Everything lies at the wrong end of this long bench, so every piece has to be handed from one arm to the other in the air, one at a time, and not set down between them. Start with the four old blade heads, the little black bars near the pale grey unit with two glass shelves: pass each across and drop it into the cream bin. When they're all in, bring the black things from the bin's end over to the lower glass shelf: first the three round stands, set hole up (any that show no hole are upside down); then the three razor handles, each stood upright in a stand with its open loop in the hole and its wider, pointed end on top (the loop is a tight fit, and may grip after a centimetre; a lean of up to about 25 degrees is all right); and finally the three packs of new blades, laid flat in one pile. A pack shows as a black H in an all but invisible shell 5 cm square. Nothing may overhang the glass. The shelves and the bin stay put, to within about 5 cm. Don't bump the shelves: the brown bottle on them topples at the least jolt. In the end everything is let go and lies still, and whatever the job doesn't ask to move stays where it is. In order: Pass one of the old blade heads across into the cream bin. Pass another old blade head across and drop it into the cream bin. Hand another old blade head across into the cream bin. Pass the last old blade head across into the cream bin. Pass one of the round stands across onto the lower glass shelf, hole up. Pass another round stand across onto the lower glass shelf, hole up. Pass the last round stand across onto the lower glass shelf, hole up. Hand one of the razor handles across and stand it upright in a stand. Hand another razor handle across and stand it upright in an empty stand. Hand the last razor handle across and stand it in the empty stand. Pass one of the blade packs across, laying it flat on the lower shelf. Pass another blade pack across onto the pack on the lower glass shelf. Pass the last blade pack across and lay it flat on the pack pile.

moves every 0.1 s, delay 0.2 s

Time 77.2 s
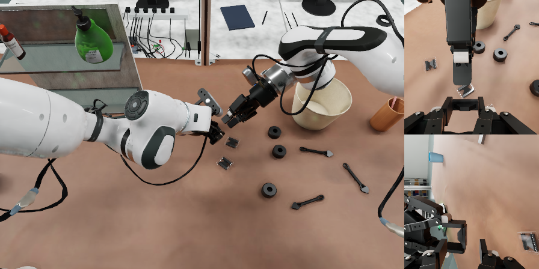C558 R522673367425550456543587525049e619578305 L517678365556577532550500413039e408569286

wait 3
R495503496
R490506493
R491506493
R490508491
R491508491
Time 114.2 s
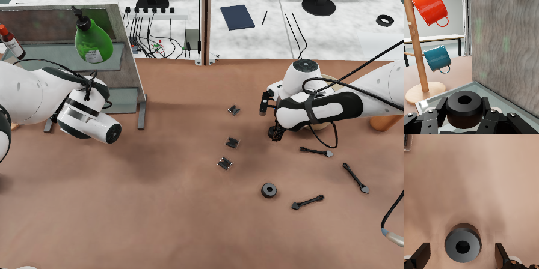C558 R577719389500600500526500597088e618579305 L359691405419521555556501583052e402578302

hold
hold
hold
hold
hold
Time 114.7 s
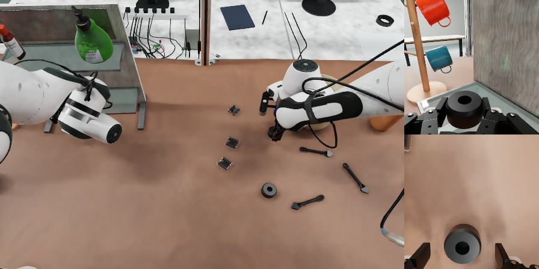C558 R577720389500600499526501597088e618579305 L359691405419521554556501583052e402578302

R499500500500500500471 L501499500500501500533
R499499500500500500471 L501499500500501500533
R499500500500500500460 L501499500500501500533
R499500499500500500460 L501500500500501500524
R499500499500500500460 L506498496500501500512
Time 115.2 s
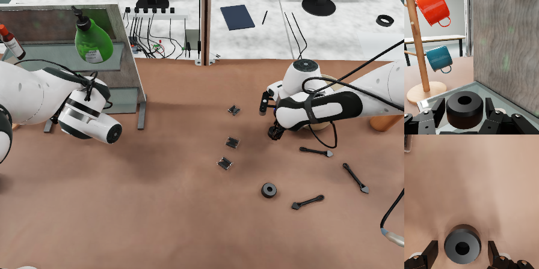C558 R577720389500600499526501597071e618579305 L359691405419521554556500583060e402578302

R499501499500500500460 L512496492
R499495499500500500460 L522492485
R499489499500500500460 L531488479
R495479497 L538484473
R491470495500499500490 L542481469499503500500
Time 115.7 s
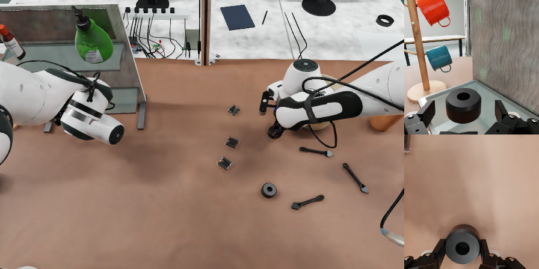C558 R577719389500600499526501597051e618579305 L361691404419520554556500583084e403578302

R483464489 L543481468498505500500
R477462484499497499490 L542482467498507500500
R474466480499497498490 L541484468498509499500
R474472479 L540485468498510499500
R475478479 L540487469498511500500
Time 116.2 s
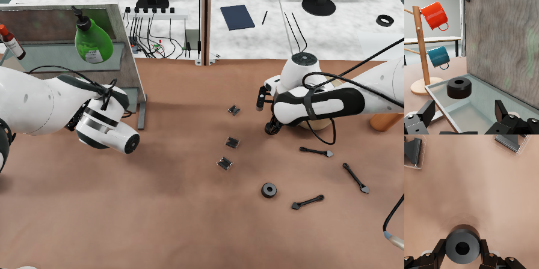C558 R571712390498600501524500597051e617576303 L379688397421519558559499581084e407575295

R476481480498501498490 L540487470499512500500
R476482481 L541487471499513500500
R476481483499501498490 L542487473499514500500
R476480483 L543486474500514500500
R476479483499501498490 L543486475500514500500
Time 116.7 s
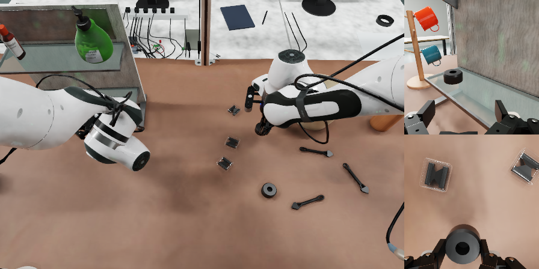C558 R561707385499600500520500598051e614574299 L393686389428521566567500574084e408571289

R477479483 L543486476500515500500
R477479483499501498490 L542486476500515500500
R477479483 L542486476501515500500
R477480483499501498490 L542486476501515500500
R477480483 L542486476501515500500
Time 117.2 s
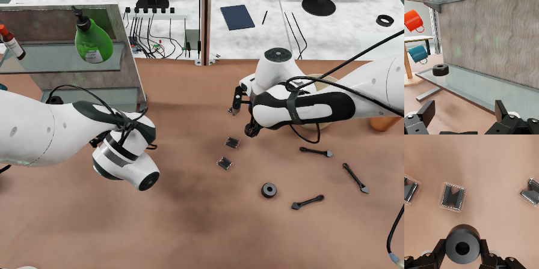C558 R549702380498600500517500599051e610574297 L412684381439522576578501563084e410568282

R477480484500501497490 L542487476501515500500
R477480484 L542487476501515500500
R477480485500501497490 L542486476501515500500
R478480485 L542486476500515500500
R479480486 L542486476500515501500
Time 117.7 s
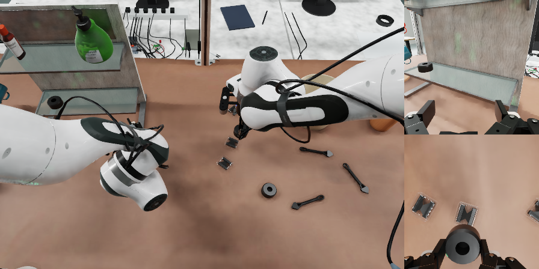C558 R538698376498600500515501599051e607573295 L429683373450522584586500551084e411566277

R479481487500501497490 L542486477500515501500
R479481487 L542486477500515501500
R478482488500501497490 L543486477500515502500
R477483488500501497490 L543486477500515502500e493492489
R477484489501501497490 L544486477501516503500e494493490
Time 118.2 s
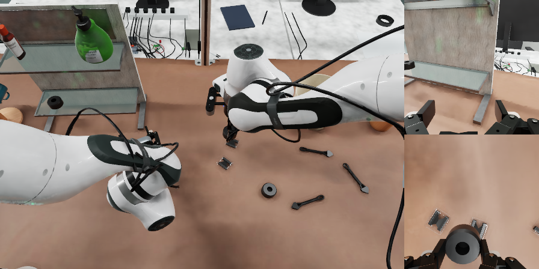C558 R528693372498600499513501599051e605573294 L444681366462522590592499539084e412565273

R476485490501501497490 L544486479500516503500
R476486490501501497490 L543487481500515503500
R476487491501501497490 L542487483500514503500
R476487492501501497490 L544487483500514502500
R476487493501501496490 L546487481500515502500
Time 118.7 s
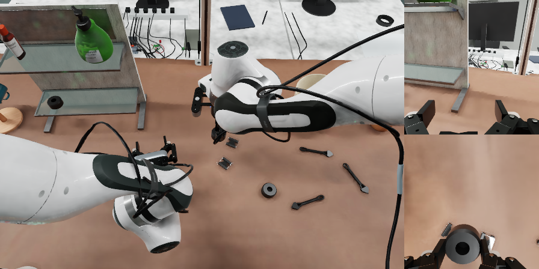C558 R516687366497600499510501599051e601574292 L462679357478521595597498523084e413565270

R477487494501502496490 L548488480500515502500
R476487494501502496490 L549489479500516503500
R477488496502502496490 L549491480499515503500
R480489497502501496490 L546493482499514503500
R486491499502502496490 L538496486499512503500
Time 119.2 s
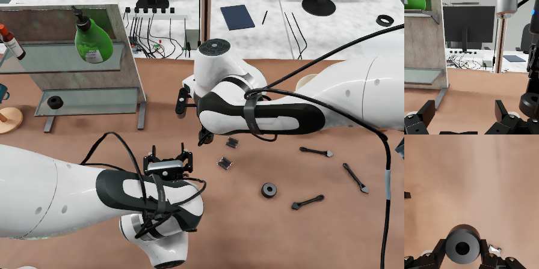C558 R505683361497600498508503600051e597576292 L477675350491520598600498509084e414564268

R491492502503502496490 L533498493499511503500
R495493503503502496490 L529501499499510503500
R497494504503502496490 L526503502499509503500
R499494504503502496490 L523505503499508503500
R500495505503503495490 L520506504499507503500
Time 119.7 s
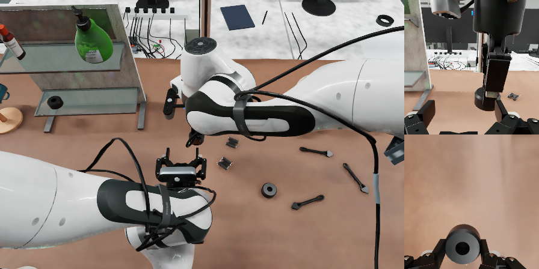C558 R498680359496600497507503600051e594578292 L489673347501520598600498499084e415565266

R502496505503503495490 L515506503499506503500
R502496505503503495490 L512506506499505503500
R502496506504503496490 L510506508499505503500
R502495506504503496490 L509506511499505503500
R502495505504502496490 L509507512499505503500
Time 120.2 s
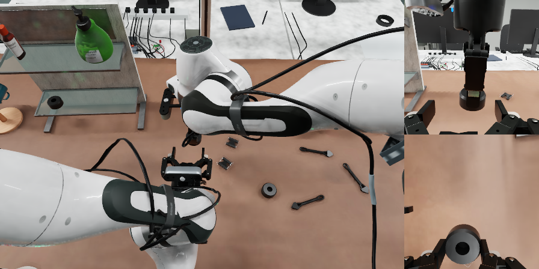C558 R496680358496600496506504600051e593579292 L493673347504520598600498496084e416566267

R503495506504502496490 L508506509499504503500
R504496506504503495490 L507506506498504503500e499502508
R506497506504503495490 L507505503498504503500e499501507
R506497507503503495490 L507505502498504503500
R507497507503503496490 L507504501499504503500
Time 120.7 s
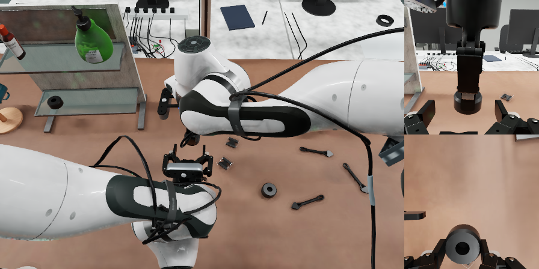C558 R495679357496600497506504600051e592580292 L493674350505520598600498496084e417566268

R507497507503503496490 L507504501499505503500
R507497507504503496490 L508504500499505503500
R507497507504503496490 L507504500499505503500
R507497507504503496490 L507504500499504503500
R507497507504503496490 L506504500499504503500
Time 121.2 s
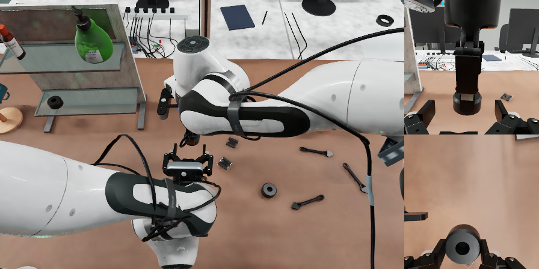C558 R495679357496600497506504600051e592580292 L493674350505520598600498495084e417566269

R507497507504503496490 L506504500499504503500
R506497505503502496490 L506504500499504503500
R504498503501501497490 L506504500499504503500
R503498502 L506504500499504503500
R502499503 L505504499499503502500
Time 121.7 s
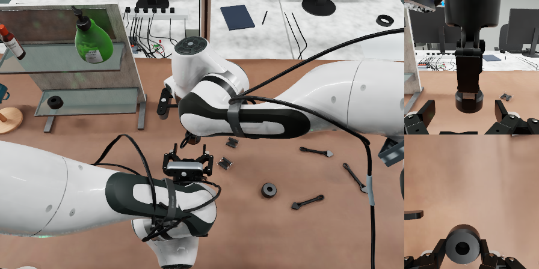C558 R496679358499600499508501600051e592580292 L494674350505520598600498495084e417566269

R502500503 L503503500
R501501503 L502502500
R502501503 L502501500
R502501502 L502501499
R502501502
